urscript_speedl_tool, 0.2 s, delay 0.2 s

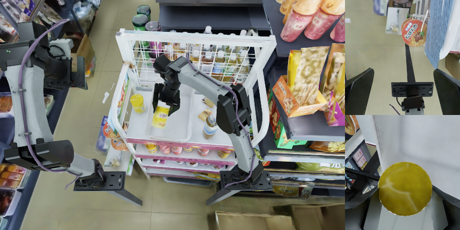R -58 754 432, -34 94 -9, 94 33 -8, 63. L -366 567 431, 0 88 48, 100 1 -1, 87. Camera 898, -1 88 48, 100 2 0

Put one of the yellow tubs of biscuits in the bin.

speedl(in_tool([0.001, -0.001, -0.002, 0.01, 0.01, 0.01]), a=5) # right
rq_move(80) # right
speedl(in_tool([0.000, 0.000, 0.000, 0.00, 0.00, 0.00]), a=5) # left
rq_move(0) # left
